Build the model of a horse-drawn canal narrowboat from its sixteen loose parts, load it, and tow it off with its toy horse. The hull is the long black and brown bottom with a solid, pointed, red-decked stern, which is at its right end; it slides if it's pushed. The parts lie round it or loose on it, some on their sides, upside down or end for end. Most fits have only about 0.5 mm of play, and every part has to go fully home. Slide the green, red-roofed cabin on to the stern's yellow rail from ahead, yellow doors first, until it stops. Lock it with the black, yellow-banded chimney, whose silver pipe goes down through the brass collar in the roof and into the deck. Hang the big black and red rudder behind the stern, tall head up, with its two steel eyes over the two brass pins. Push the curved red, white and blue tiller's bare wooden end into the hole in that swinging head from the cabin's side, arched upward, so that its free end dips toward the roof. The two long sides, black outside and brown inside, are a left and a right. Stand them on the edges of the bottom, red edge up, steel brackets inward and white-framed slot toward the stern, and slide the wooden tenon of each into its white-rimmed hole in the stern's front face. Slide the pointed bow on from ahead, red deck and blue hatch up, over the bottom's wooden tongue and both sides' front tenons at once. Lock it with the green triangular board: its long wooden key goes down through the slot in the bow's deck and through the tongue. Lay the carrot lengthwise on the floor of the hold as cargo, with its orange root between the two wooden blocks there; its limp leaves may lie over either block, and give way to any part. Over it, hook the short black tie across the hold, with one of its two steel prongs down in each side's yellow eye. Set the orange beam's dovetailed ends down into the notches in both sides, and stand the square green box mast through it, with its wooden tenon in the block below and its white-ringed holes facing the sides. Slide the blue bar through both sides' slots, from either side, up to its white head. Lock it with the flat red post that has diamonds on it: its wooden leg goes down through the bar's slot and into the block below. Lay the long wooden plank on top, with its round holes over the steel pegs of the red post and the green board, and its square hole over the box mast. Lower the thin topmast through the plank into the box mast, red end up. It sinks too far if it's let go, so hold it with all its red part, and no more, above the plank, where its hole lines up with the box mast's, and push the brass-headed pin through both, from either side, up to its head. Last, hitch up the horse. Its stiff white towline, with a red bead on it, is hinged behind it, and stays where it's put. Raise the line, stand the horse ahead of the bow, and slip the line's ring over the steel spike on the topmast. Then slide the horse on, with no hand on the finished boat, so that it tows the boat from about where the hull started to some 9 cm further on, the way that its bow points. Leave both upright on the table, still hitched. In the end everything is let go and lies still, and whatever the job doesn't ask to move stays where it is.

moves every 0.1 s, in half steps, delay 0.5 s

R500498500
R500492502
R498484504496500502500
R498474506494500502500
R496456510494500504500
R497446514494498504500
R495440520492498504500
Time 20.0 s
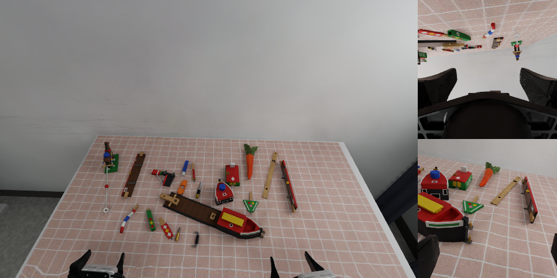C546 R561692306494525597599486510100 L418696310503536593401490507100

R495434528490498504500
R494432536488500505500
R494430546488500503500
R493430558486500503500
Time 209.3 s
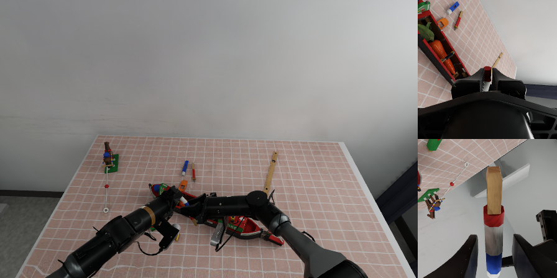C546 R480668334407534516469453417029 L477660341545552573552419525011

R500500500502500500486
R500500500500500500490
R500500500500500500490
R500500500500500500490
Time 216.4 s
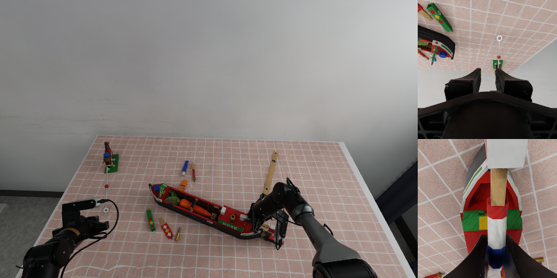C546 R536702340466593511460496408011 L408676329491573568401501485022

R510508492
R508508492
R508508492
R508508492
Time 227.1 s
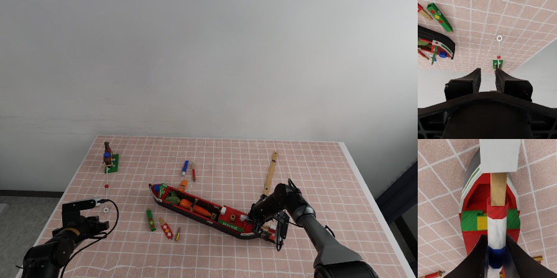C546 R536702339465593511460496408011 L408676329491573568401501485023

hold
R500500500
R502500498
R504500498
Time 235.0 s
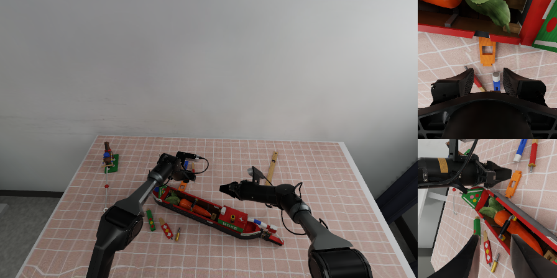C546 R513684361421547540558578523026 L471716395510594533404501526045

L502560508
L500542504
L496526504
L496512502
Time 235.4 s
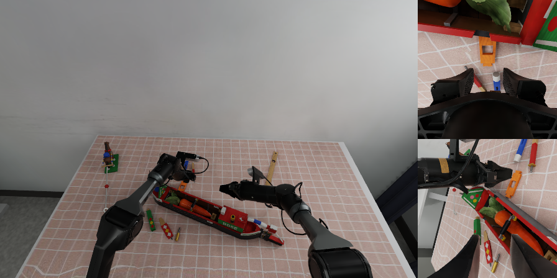C546 R513684361421547540558578523026 L471717396511593534404501526045

L498504502
hold
L496504500
L496504500
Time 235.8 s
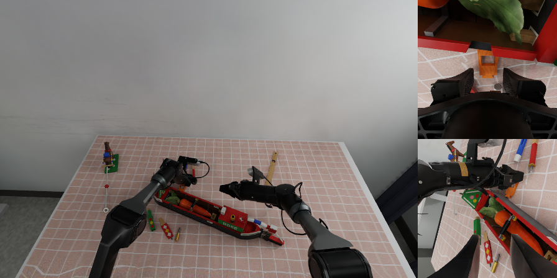C546 R513684361421547540558578523026 L472726397510594533404501526045

L496502500
L498502500
L498504498
L498504498498500502460
L498502498498500502460
L498502498498500500469
L498500498498500500473
L500500498498500500473
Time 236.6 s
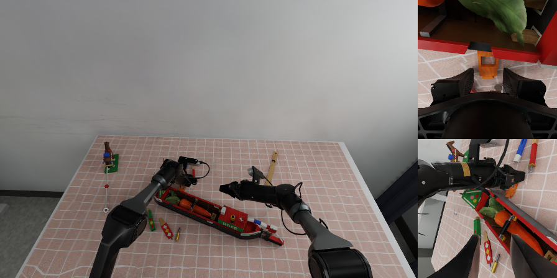C546 R513684361421547540558578523026 L472726397510594534404501526045

L500500498500500500473
L500484498
L502466496
L502448496
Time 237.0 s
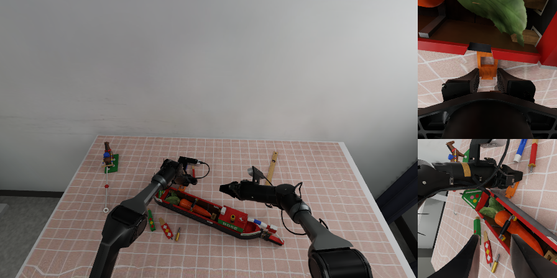C546 R513684361421547540558578523026 L472727397510594534404501526027

L502430498
L502438502
L502452502
L502468502
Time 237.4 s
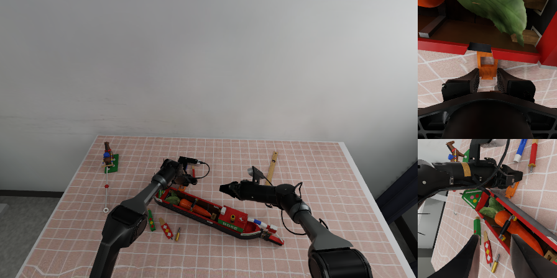C546 R513684361421547540558578523026 L472727397510594533404501526027

L502476502
L502478504
L502478504
L502480502
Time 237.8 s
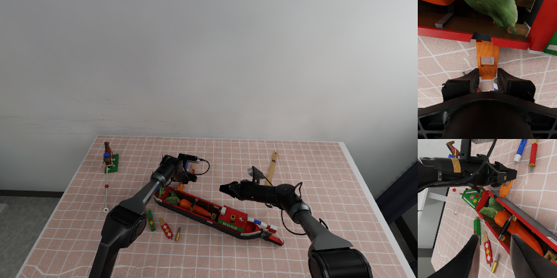C546 R513684361421547540558578523026 L472721397509594532403501526027

L502486502
L500494502
hold
hold
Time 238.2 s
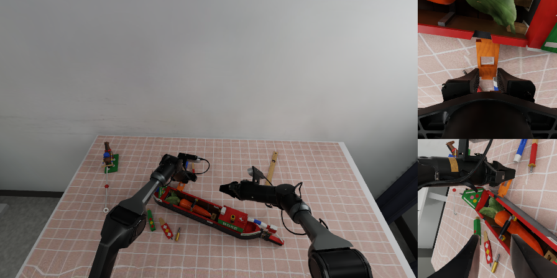C546 R513684361421547540558578523026 L472720397510594532403501526027

hold
L510480500504504500490
L518460497510508500490
L527456481510512500490
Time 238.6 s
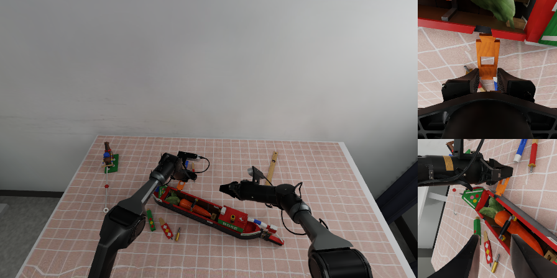C546 R513684361421547540558578523026 L472717397510594533403501526027

L538460464506514502490
L539480446502516500490
L535496432498516500490
L513508429498512500490
L499510436498508500490
L492508450
L492508460
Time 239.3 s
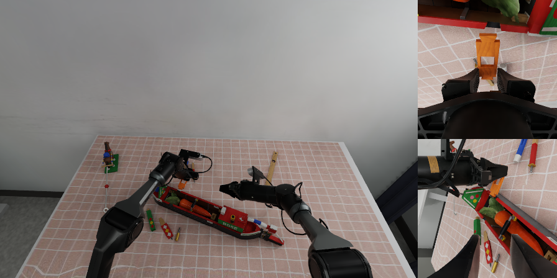C546 R513684361421547540558578523026 L476710393512592536405500532027

L496508466
L499508472500502498490
L499508476
L499508480
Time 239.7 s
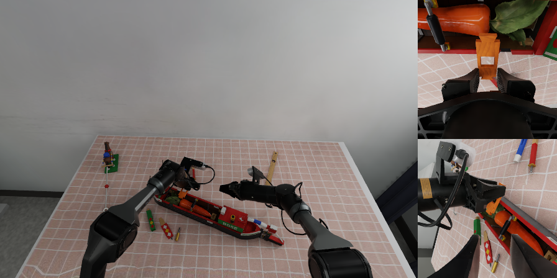C546 R513684361421547540558578523026 L477710382513593534407499538027

L501506484
L504510490
L504516496500502498490
L504520498
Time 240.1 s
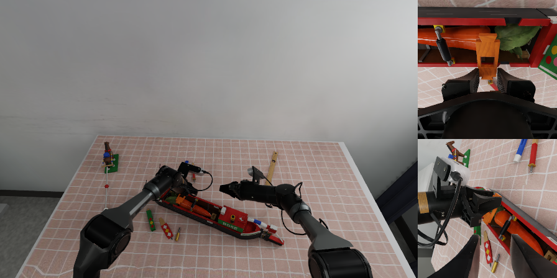C546 R513684361421547540558578523026 L475711377513593534408499539027

L504516498
L502514498
L502514498
L502512498
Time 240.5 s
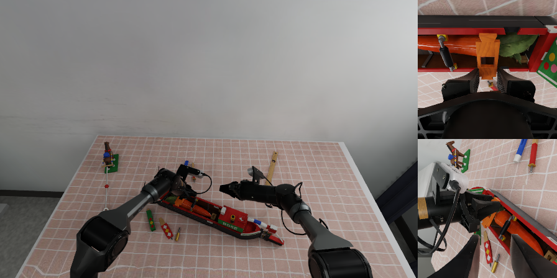C546 R513684361421547540558578523026 L474711375513593534408499539027

L502512498
L502512498
L502512498
L500510498
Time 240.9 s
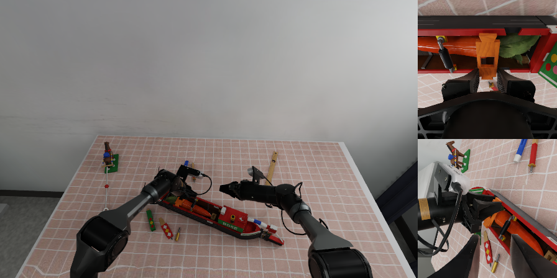C546 R513684361421547540558578523026 L475712375514593534408499540027

L500508498
L500506498
L500504500
hold
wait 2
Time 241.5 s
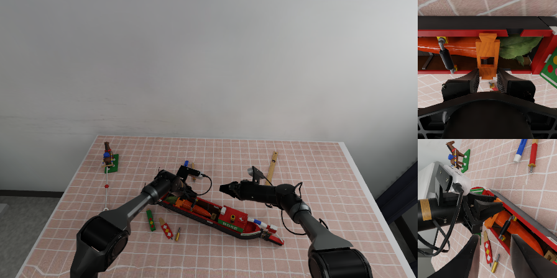C546 R513684361421547540558578523026 L475713374515593534408500540027

L500502500498500502515
L500502500498500502515
L500500500500500500512
hold
L500494500
L500496500
